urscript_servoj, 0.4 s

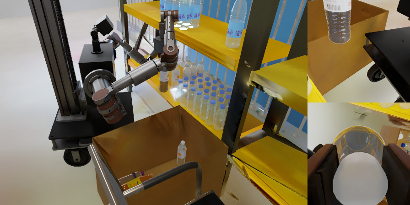R joints 19 95 32 -57 86 118 42, 365 -11 739, 11 8 -99, 58 -82 0, 28. L joints -131 -77 90 -101 -104 107 35, 402 199 647, -41 -87 -26, -91 40 9, 72. Camera 109 -1308 1332, 11 82 -56, 99 -14 0
servoj([0.3361, 1.6583, 0.5643, -0.9970, 1.4924, 2.0630, 0.7373]) # right
rq_move(156) # right
servoj([-2.2847, -1.3492, 1.5641, -1.7629, -1.8167, 1.8645, 0.6095]) # left
rq_move(0) # left

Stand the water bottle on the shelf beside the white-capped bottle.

servoj([0.3646, 1.7146, 0.5397, -0.9117, 1.5011, 2.0292, 0.6372]) # right
rq_move(255) # right
servoj([-2.2924, -1.3952, 1.5908, -1.7536, -1.8055, 1.8526, 0.6431]) # left
